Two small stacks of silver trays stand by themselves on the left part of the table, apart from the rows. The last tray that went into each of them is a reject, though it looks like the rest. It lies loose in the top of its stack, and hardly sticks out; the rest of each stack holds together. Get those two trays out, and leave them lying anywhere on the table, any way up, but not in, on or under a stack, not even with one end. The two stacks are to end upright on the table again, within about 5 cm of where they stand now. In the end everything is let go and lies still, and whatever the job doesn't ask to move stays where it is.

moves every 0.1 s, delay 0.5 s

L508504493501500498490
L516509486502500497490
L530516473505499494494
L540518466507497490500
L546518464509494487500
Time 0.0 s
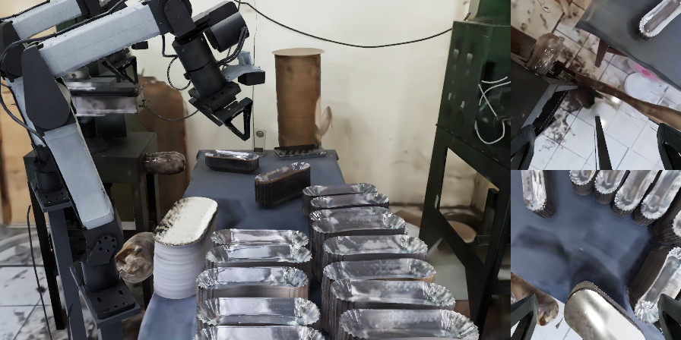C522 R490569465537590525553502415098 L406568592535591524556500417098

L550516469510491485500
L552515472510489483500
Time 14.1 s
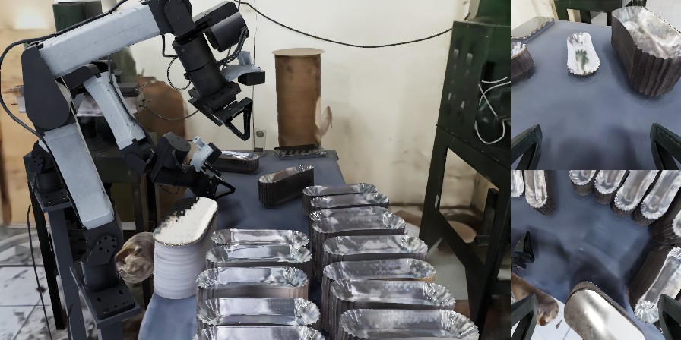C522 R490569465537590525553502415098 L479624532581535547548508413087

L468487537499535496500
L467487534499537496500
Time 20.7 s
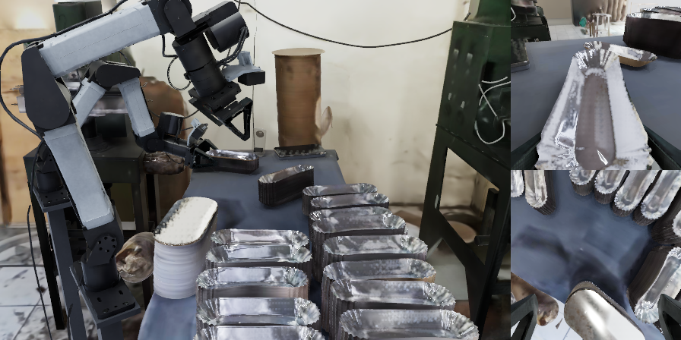C522 R490569465537590525553502415098 L472630586595520475475500403064

L505509500
L502509500
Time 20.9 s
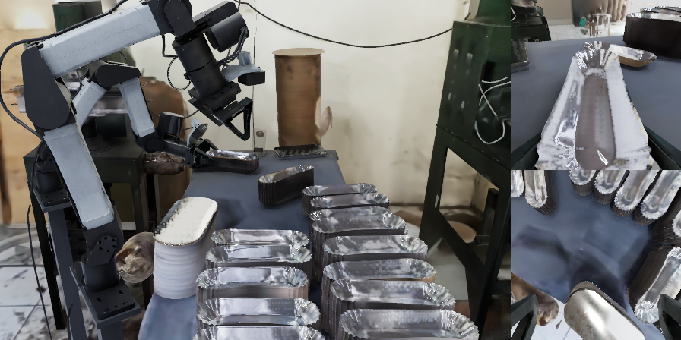C522 R490569465537590525553502415098 L472630586595520476475500403064

L500509500
L499509500498499502500
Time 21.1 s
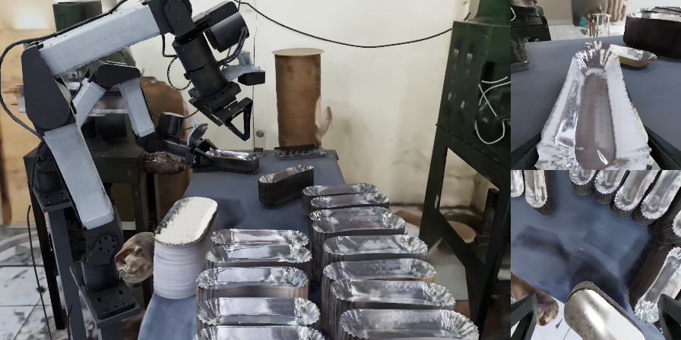C522 R490569465537590525553502415098 L472630586595519476475501403064

L499509500498499503500
L499509499498499503500
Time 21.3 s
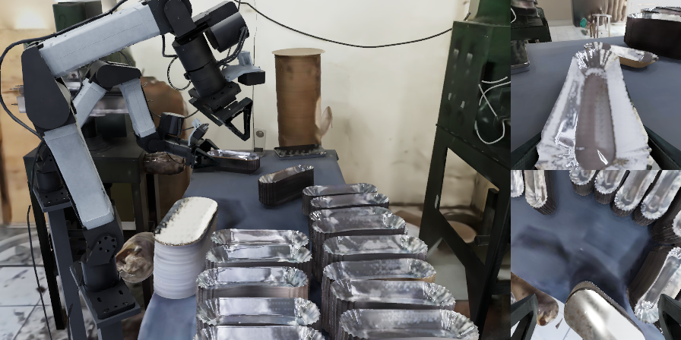C522 R490569465537590525553502415098 L473630586595519476475501403064

L498509499498499503500
L498509499498499503500
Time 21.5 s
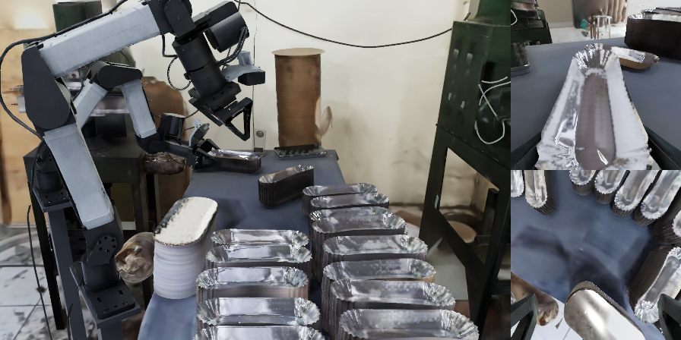C522 R490569465537590525553502415098 L473630586595518476475502403064

L498509499498499503500
L498509499498499503500
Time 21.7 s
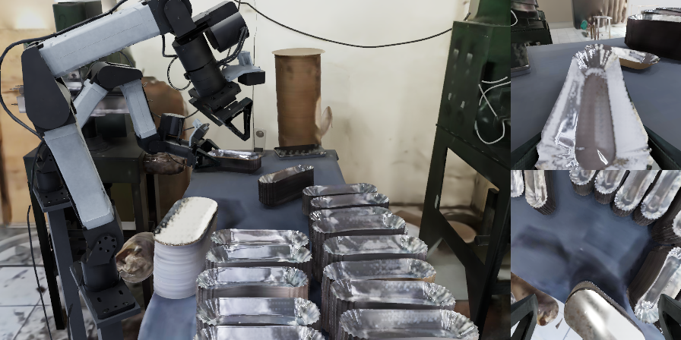C522 R490569465537590525553502415098 L473630586595518476475502403064

L498509499498499503500
L498498497498499503500
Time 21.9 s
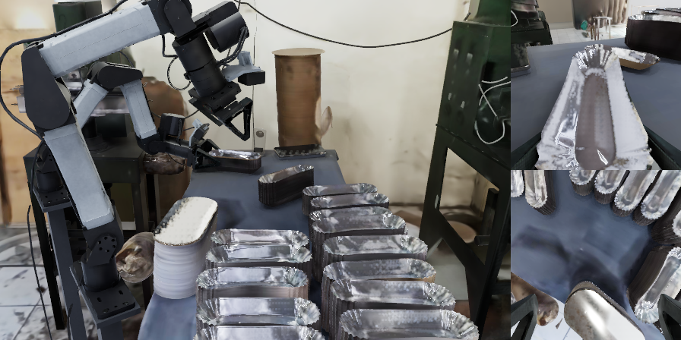C522 R490569465537590525553502415098 L474630586596518476475502403064

L497488496498499503500
L495483489506499501500
L493478483514500499500
L492479478529501494500
L493480476540501489500
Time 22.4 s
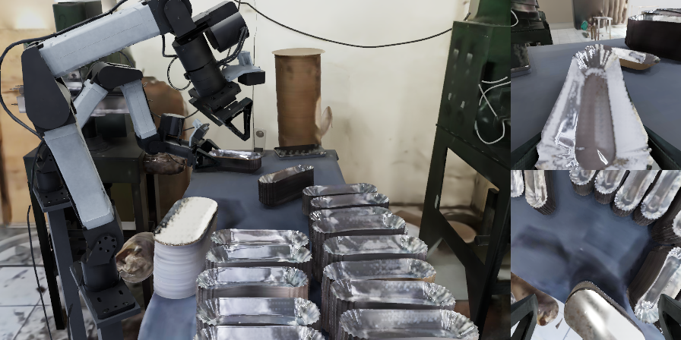C522 R490569465537590525553502415098 L474630586596517476476502403064

L493482478552501486500
L493484478559502484500
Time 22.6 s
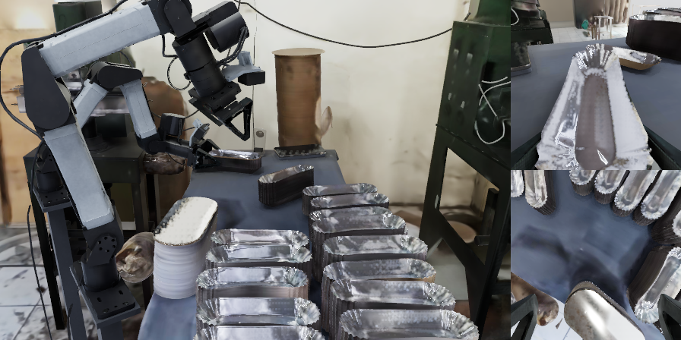C522 R490569465537590525553502415098 L474630586596519478477501403064

L494484481563503485500
L495484485565504486500
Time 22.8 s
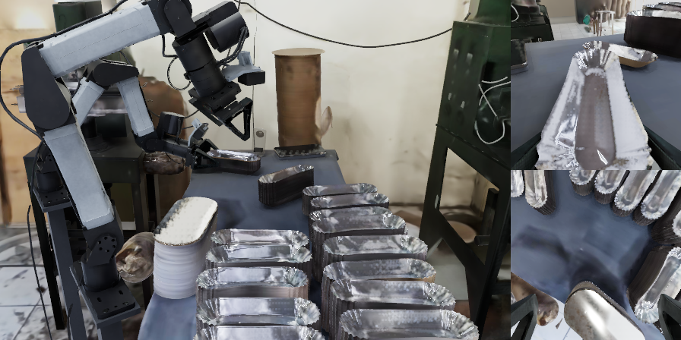C522 R490569465537590525553502415098 L472629582595522479477506403064

L496489491563504488500
L496494497561503489500
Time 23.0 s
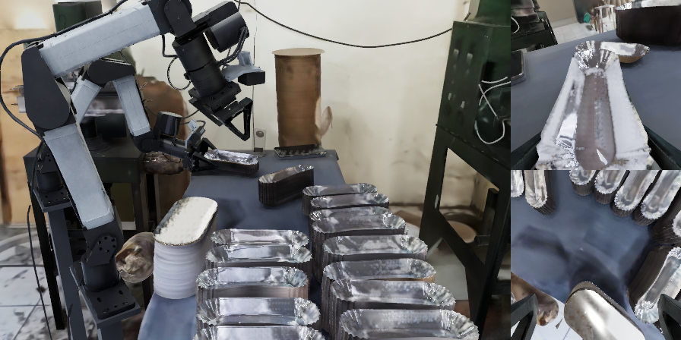C522 R490569465537590525553502415098 L471629578596522482477524406064

L496497503555502491500
L496498505549502491500
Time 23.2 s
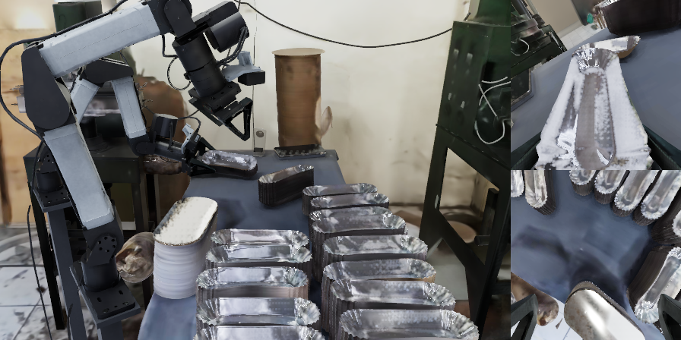C522 R490569465537590525553502415098 L471628574597521486477550416064

L496498505541502492500
L497496503535503492500
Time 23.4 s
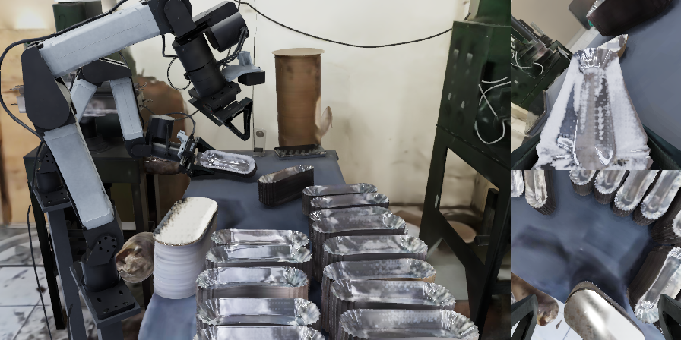C522 R490569465537590525553502415098 L470627570598518488479573436064

L497493502532503491500
L497491503532504490500
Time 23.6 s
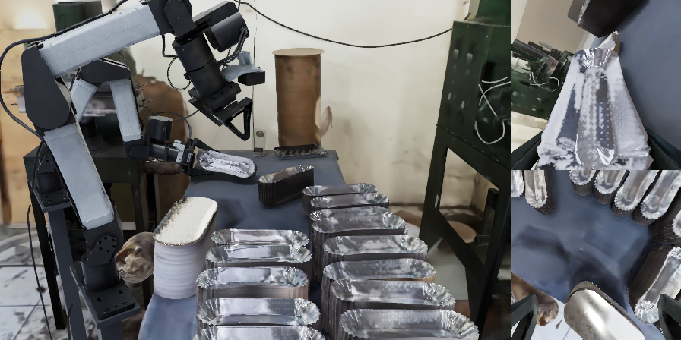C522 R490569465537590525553502415098 L470626569598516490481589460064

L498489505526503492500
L498488506520502494500
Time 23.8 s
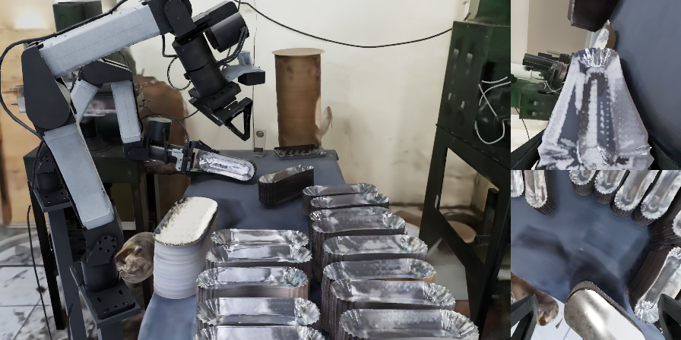C522 R490569465537590525553502415098 L470627570599515492484597481064

L499491505512501496500
L498493505508501497500
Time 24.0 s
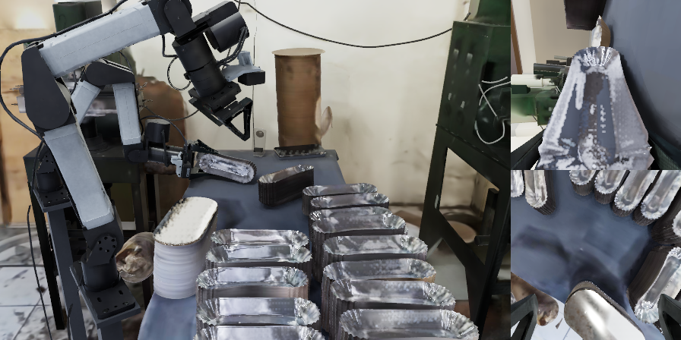C522 R490569465537590525553502415098 L470627570599513493487599497064

L498494506505500498500
L498494506503500498500
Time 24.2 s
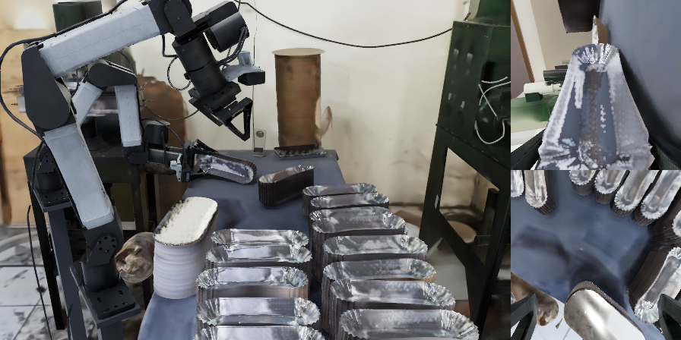C522 R490569465537590525553502415098 L470627570599510492491599511064

L498494506502500498500
L498495505
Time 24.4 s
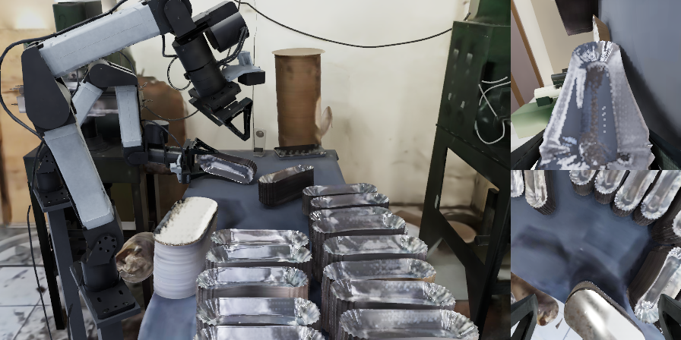C522 R490569465537590525553502415098 L470626570599509492493598519064

L498494506
L498495506
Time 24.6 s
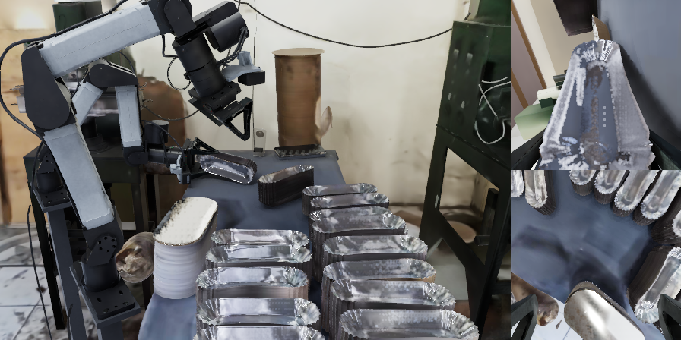C522 R490569465537590525553502415098 L470626570599508492493597522064

L498495506
L498495505
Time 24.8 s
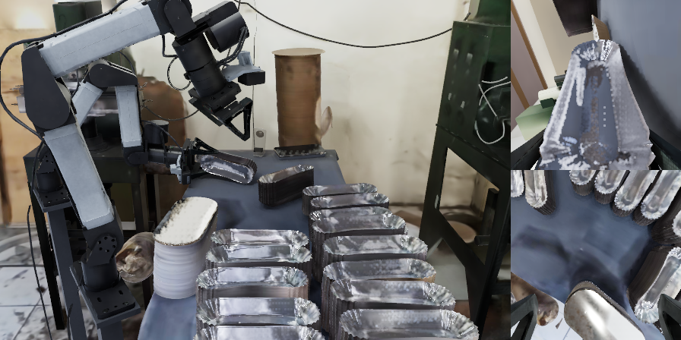C522 R490569465537590525553502415098 L470626570599508492494597523064

L498495506
L498495506
L498495506
L499493503504500498500
L499490501506501497500
L500489496509501496500
L501487492512502496500
L501486489514502495500
L501484487515502494500
L501485488513502495500
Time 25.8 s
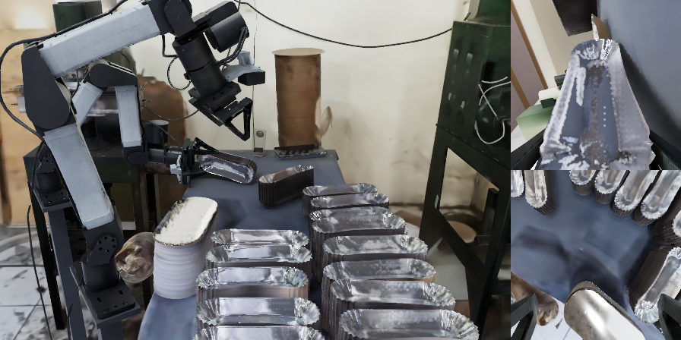C522 R490569465537590525553502415098 L470626570599508492494597524064

L500486492511501495500
L499486497508501495500
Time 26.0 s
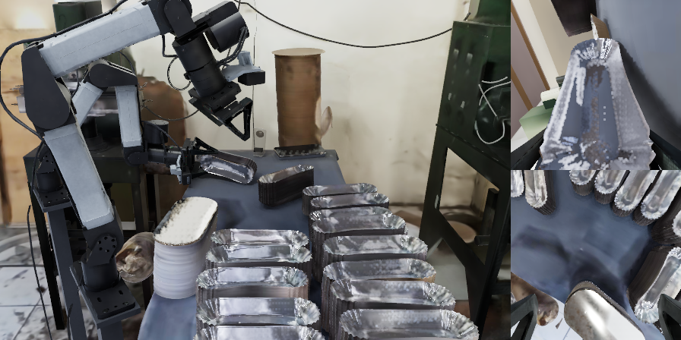C522 R490569465537590525553502415098 L470625570599508492495596527064

L499486500506500496500
L499487500504500496500
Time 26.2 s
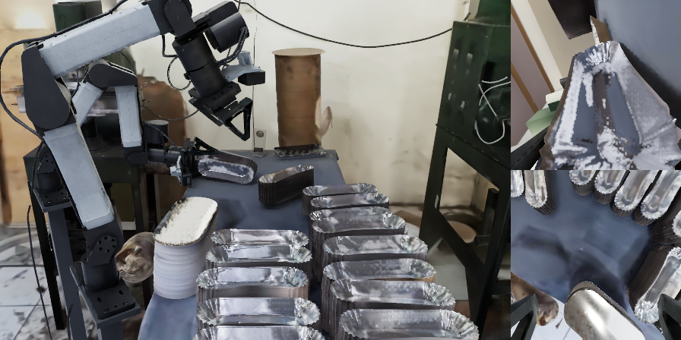C522 R490569465537590525553502415098 L471625569599507491496594533064

L499487500503500496500
L499487500503500496500
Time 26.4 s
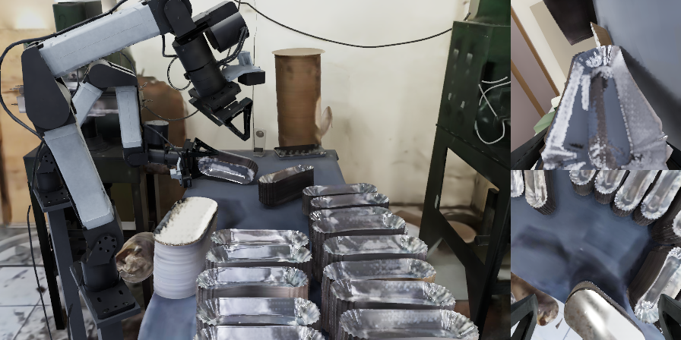C522 R490569465537590525553502415098 L471624567599507490497592538064

L499487500503500496500
L499487500503500496500
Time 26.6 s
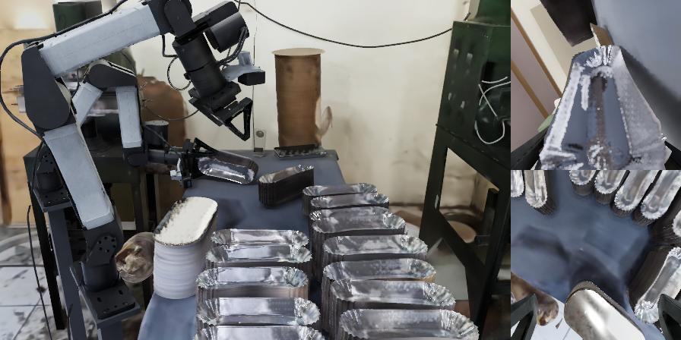C522 R490569465537590525553502415098 L471624567599507490498591541064

L499488500503500497500
L499488500502500497500
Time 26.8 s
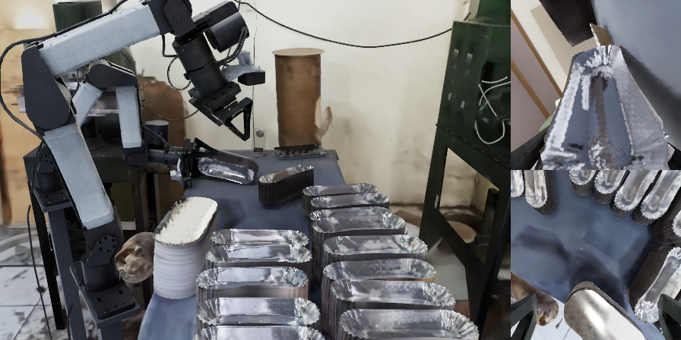C522 R490569465537590525553502415098 L471624567599506490498591542064

L499489500502500497500
L499489500502500497500
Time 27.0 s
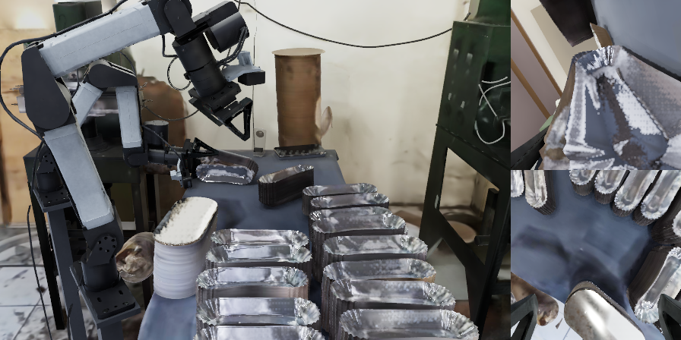C522 R490569465537590525553502415098 L471624567599506490498591542064

L499488500502500497500
L499489499502500497500
